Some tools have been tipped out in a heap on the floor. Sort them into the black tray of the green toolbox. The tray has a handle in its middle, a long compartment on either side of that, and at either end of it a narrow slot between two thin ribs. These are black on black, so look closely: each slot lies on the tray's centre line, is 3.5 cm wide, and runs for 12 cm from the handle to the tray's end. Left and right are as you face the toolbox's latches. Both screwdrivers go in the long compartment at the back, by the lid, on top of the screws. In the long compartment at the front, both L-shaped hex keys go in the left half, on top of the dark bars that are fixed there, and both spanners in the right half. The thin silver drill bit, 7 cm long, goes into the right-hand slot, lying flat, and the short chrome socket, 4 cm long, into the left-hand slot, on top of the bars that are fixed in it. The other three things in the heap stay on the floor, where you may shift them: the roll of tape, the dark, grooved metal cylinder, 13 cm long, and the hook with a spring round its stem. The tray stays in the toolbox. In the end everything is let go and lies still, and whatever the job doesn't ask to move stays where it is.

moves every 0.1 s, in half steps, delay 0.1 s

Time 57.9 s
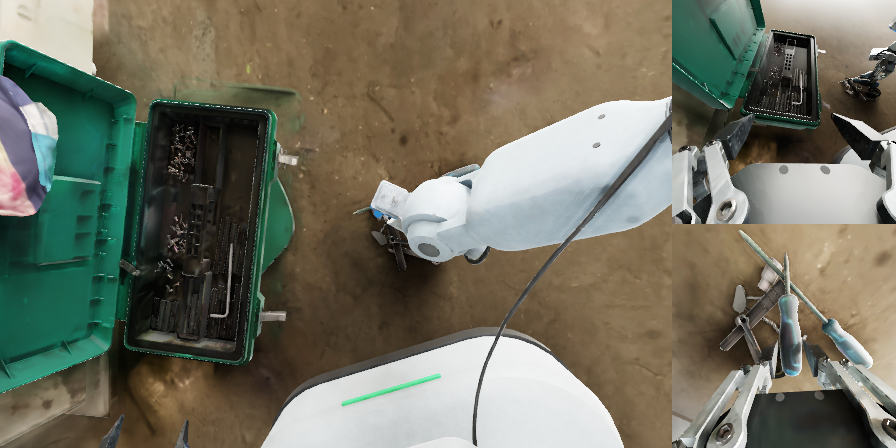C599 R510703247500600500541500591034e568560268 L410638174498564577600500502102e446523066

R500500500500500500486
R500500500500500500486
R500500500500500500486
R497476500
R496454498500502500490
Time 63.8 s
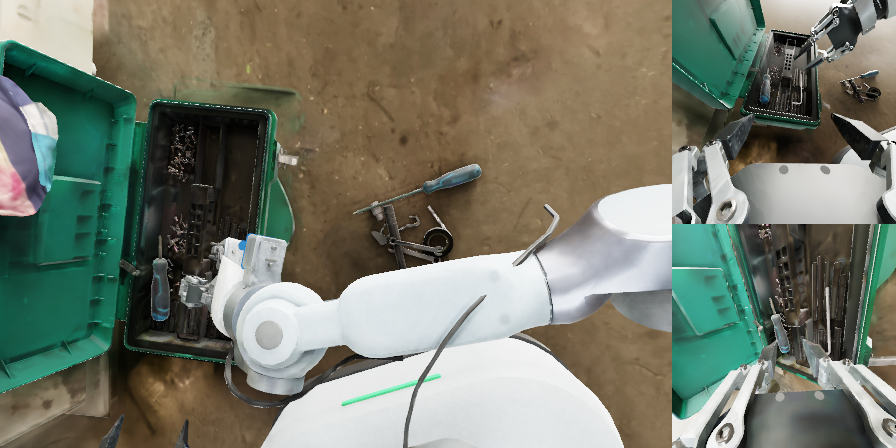C599 R417654219431572501571568480039e558599237 L410638174498564577600500502102e446523066

R622502554481522479500
R621502553483522478500
R618500555486522478500e574478487
R621506553486524478500e572480478
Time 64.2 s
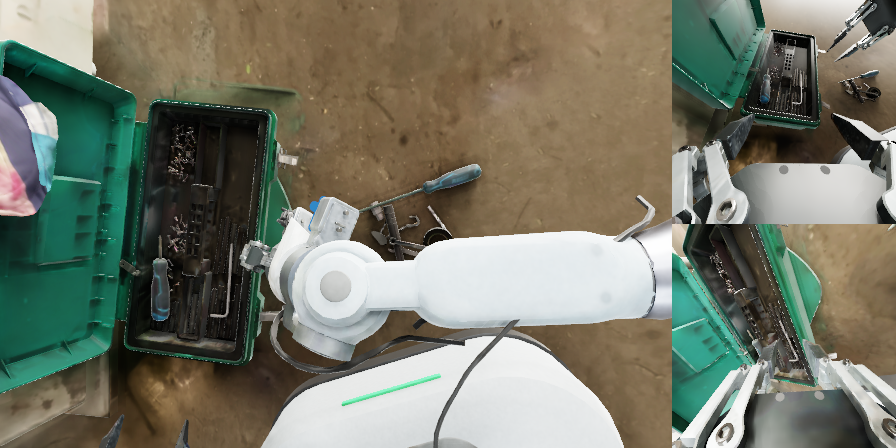C599 R446656232446584500576550458039e577593237 L410638174498564577600500502102e446523066

R621512550486526478500
R621522553487526477500
R618528553487528477500
R618540553488530475500e548488470
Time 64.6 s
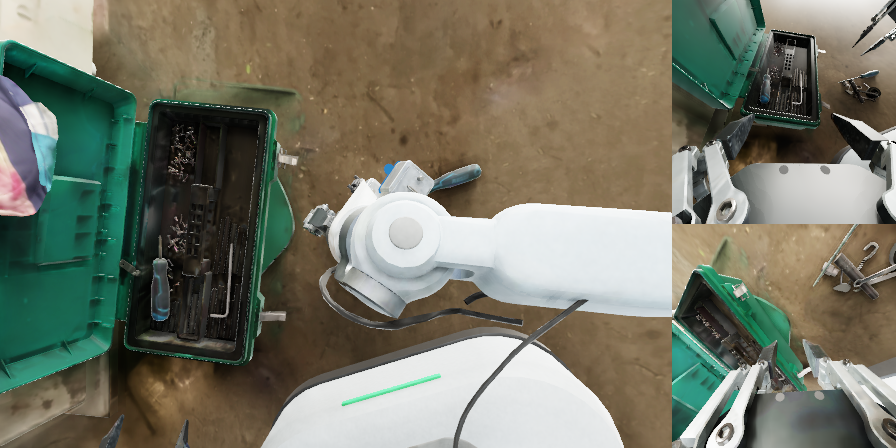C599 R470659243460592500573532440039e590588234 L410638174498564577600500502102e446523066

R618550553490530477500e540494464
R615562550490532477500
R617570548490534474500
R610578544491534475500
